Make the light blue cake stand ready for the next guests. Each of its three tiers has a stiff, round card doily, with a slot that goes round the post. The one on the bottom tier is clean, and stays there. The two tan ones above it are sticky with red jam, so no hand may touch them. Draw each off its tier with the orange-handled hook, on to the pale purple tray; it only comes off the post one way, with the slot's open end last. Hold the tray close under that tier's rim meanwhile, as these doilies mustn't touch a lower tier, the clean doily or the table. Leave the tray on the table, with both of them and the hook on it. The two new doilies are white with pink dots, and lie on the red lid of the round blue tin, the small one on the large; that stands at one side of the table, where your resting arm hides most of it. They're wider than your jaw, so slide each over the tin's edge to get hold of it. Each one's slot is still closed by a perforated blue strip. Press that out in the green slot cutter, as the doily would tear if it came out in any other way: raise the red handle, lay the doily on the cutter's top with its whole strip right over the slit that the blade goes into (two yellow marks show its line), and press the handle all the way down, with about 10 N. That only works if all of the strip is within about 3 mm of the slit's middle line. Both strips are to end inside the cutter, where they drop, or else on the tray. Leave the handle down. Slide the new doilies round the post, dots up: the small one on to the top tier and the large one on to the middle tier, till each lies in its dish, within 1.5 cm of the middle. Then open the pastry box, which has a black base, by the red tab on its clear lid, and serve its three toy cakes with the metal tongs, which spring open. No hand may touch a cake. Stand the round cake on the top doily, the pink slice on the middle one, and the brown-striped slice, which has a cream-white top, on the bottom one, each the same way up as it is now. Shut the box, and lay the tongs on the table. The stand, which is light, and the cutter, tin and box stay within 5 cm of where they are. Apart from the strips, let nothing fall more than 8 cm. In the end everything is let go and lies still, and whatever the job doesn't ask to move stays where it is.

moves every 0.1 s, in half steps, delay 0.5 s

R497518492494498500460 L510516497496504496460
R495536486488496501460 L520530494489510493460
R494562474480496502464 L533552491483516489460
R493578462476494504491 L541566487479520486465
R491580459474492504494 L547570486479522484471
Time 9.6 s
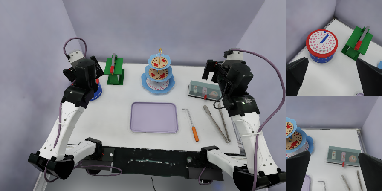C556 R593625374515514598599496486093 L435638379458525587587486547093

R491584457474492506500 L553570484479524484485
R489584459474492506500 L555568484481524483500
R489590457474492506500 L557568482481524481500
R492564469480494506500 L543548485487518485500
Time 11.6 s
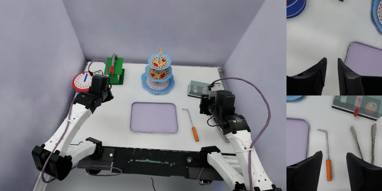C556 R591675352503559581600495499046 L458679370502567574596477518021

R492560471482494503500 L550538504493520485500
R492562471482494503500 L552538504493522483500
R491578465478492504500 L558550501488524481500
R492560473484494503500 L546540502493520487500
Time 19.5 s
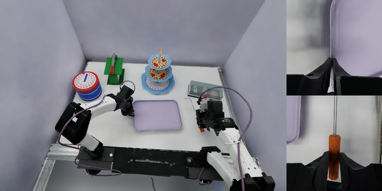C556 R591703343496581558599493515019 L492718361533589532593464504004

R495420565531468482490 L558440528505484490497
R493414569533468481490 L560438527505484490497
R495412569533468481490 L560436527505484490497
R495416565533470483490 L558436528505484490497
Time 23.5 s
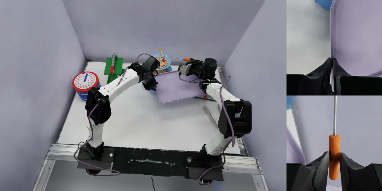C556 R578662425458518589513404526019 L524685387530586542589459520004

R494470502510500497490
R492472503510498497490
R492476501508498497490
R494478500508500497490
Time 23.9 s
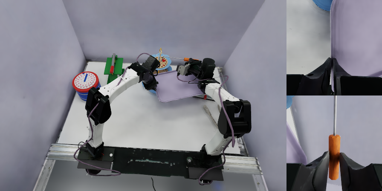C556 R577662425460519590511404525019 L524685387531585542589458520004

R498482500506500500490
R500488500
R502490500
R502494500
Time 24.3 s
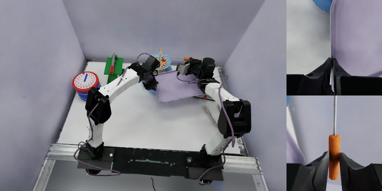C556 R577661426461518590510403524019 L524685387531585542589458520004

R502496498
hold
hold
hold
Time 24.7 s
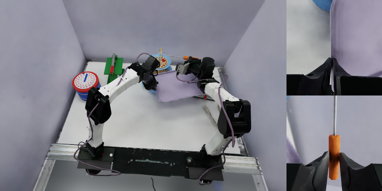C556 R576660426460516590509403521019 L524685387531585542589458520004

R504496500505506486490 L496494504
R506490502510512471490 L495488510
R498490502511516465490 L495490510
R490488501511514465490 L495494508
R486490497510512469490 L496508500
R488490497508512471490 L498514494494502504497
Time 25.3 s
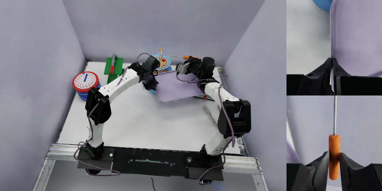C556 R576659426460516590509403521019 L524685387531585542589458520004

R488490497508510473490 L498514494494502504497
R486490495508506473490 L498514494494502504497
R486490495508504473490 L498514496496502504497
R488490495508502473490 L500512496
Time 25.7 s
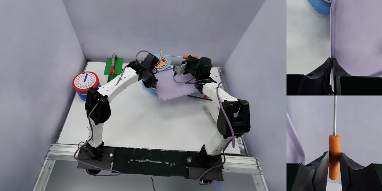C556 R574658426467516593495401515020 L524682389532584545587456520004

R488490495506500473490 L500508496
R486490495506500473490 L500506498
R484492495506498477490
R479492494505498482490
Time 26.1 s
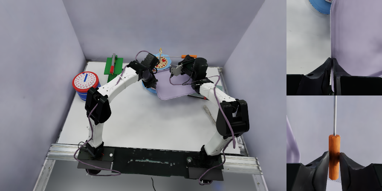C556 R571658426472517595483402512020 L523682389531584544588457520004

R480494496503492488490
R480496496502486494490
R484496497502478496490
R486496497502470496490
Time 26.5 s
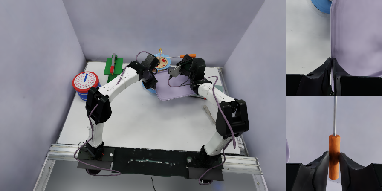C556 R569657426474517595473404510020 L523683389530585543588458520004

R496494496502466496490
R504494496502466498490
R506494494502468500490
R501496490502468500490
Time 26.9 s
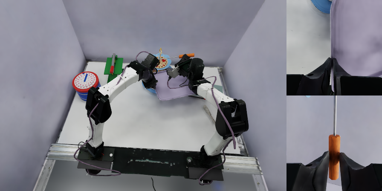C556 R567657425472517594468406507020 L523683389530585543588458520004

R501496488500470502490
R503498488500472504490
R503498486498474504490
R505498486498476504490
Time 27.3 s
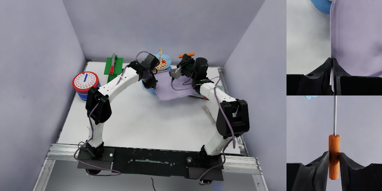C556 R568656425461516591466406502020 L523683389530585543588458520004

R507498485498478506490
R507498485498478506490
R507498483498478506490
R505498482498478504490
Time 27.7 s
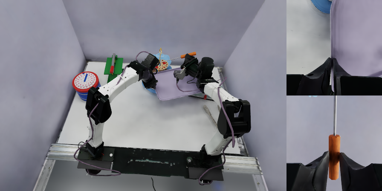C556 R571656425450515585468405498020 L523683389530585543588458520004

R505500486498482504490
R507502487498486502490
R509504489496490502490
R507504491496492500490
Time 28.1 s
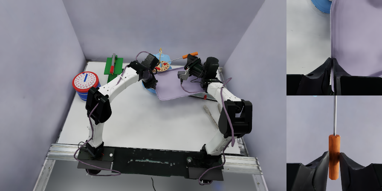C556 R573655423444514582470405496020 L523683389530585543588458520004

R504504494498494500490
R500504494496494500490
R498506494
R500506494
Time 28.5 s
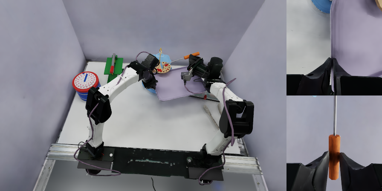C556 R575655422439513578472404494020 L523684389530585543588458520004

R500506494
R500508496
R500506496
R500504498
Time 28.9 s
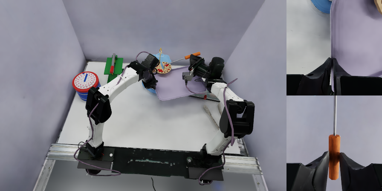C556 R576655422439512578472404494020 L523684389531585543588458520004

hold
hold
hold
hold
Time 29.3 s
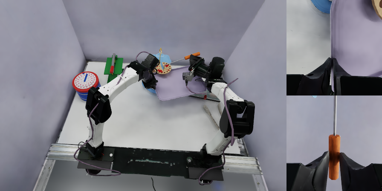C556 R576655421437513577473404494020 L523684389531585543588458520004

hold
R502506500498504500490
R504514502494506500490
R504520502492506499490
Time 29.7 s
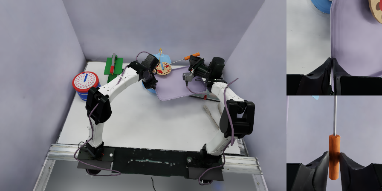C556 R576656421437514576473404495020 L523684389531585543588458520004

R504526502488506499490
R510526501488508499490
R514526501488508501490
R519520492492516499490
R521516482494524496490
R518518473494528496490
R515528463490528497490
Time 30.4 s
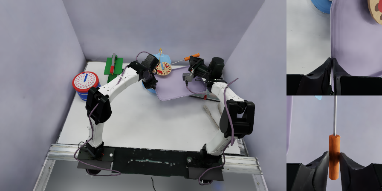C556 R576658421437517576473404499020 L523684389531585543588458520004

R505538463488526497490
R503546464486526497490
R503550464484526499490
R507550463484528499490
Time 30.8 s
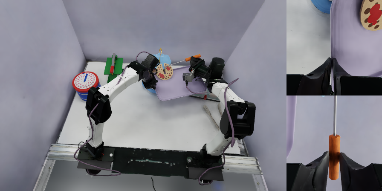C556 R578657420442518579472404502020 L523684389531585543588458520004

R507546463484528501490
R507544461484528499490
R507542461484528499490
R507542461484528499490
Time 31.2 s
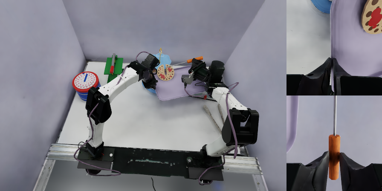C556 R578657415451520585469405505020 L523684389531585543588458520004

R507542461484528501490
R509544459484528501490
R507544459484526499490
R505542460486526499490
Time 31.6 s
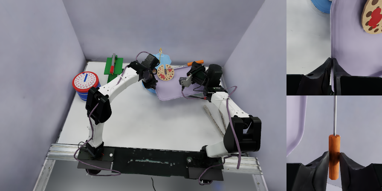C556 R578657409460523589468406510020 L523684389531585543588458520004

R503540460486520501490
R501542460488514501490
R507544457488510501490
R507544455490506503490
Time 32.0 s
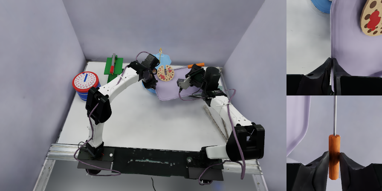C556 R577657403469526592467407515020 L523684389531585543588458520004

R507544457490504503490
R505544461490504503490
R504542470490504503490
R504544476490504503490
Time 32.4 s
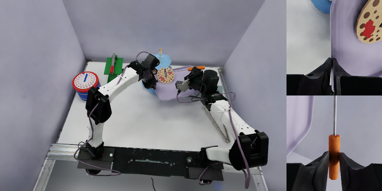C556 R576656398474527593467407518020 L523684389531585543588458520004

R503546484488504503490
R501550490486504501490
R502538494484504501490
R502526494482504501490
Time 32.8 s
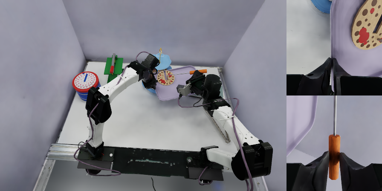C556 R578656391475527593467407518020 L523684389531585543588458520004

R502498496486504501490
R500464500492506503490
R500454504500506504490
R500460506502506504490
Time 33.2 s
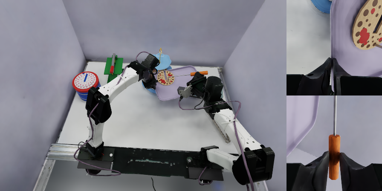C556 R578657388475528593467408520020 L523684389531585543588458520004

R498490504
R498506504496504504490
R498512504496504504490
R498512506496504504490
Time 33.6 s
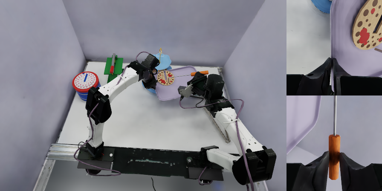C556 R578651388475531592467408522020 L523684389530585543589458520004

R498510506
R498510506
R498510506
R498508506
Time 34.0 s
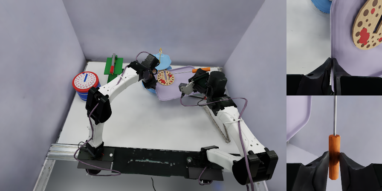C556 R578648388476530592467408521020 L523684389530585543589458520004

R500508506
R500504504
hold
hold
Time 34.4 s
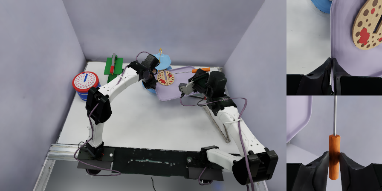C556 R578649388476530592468408522020 L523684389530585543589458520004

hold
hold
hold
hold
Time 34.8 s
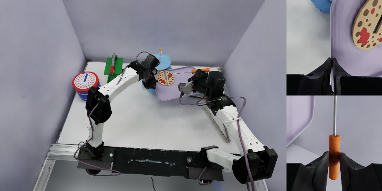C556 R578650388477531592469408524020 L523684389530585543589458520004

hold
hold
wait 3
L509498483
L515496465504500498497
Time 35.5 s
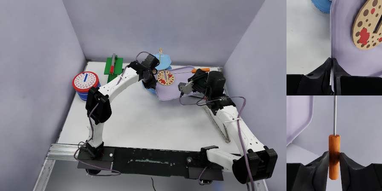C556 R578650388477531592469408523020 L523684389530585543589458520004

L507504459504504496497
L496506454506508496497
R488498505504490502490 L476502472510512493497
R479494510508482505490 L461498491513514489497
R469498518511470511490 L452506500513518489497
R466512529511460515490 L444514506511518491497
R471532536509454515490 L440520509511516493497
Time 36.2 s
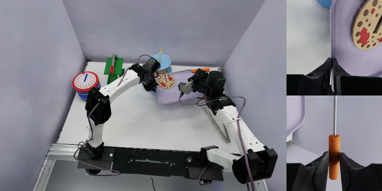C556 R578649389477530592469408523020 L523689383529587539590461520004

R469542539509450517490 L444524506512518495497
R469542537509448517490 L446524500510520493497
R466538533512448519490 L448524500510522493497
R470536532512450519490 L446522500510522493497
